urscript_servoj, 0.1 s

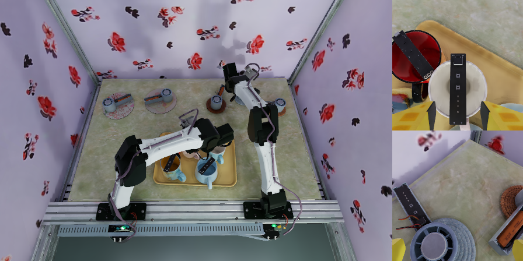R joints 14 143 128 -44 48 50, 589 -283 115, 50 -64 -58, -77 -63 3, 93. L joints -63 114 102 -80 -36 -93, 252 11 165, 50 29 -82, 48 -88 -1, 40. Camera -168 2 960, 51 -1 -86, -1 -100 1
servoj([0.2459, 2.5019, 2.2295, -0.7751, 0.8392, 0.8719]) # right
rq_move(1) # right
servoj([-1.1081, 1.9980, 1.7883, -1.4025, -0.6196, -1.6233]) # left
rq_move(145) # left

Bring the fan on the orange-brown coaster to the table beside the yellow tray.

servoj([0.1726, 2.3677, 2.1238, -0.8256, 0.7871, 0.8951]) # right
rq_move(142) # left
